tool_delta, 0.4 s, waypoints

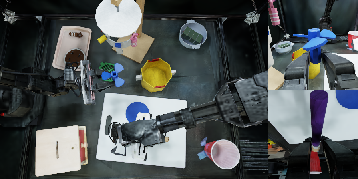R 81 651 -25, 44 90 -6, 16 -1 99, 15. L -55 534 171, 99 -10 13, 13 1 -99, 17. Camera 721, 1 97 24, 100 -1 0

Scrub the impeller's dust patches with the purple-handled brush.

R505496526500493500485 L500500500500500500483
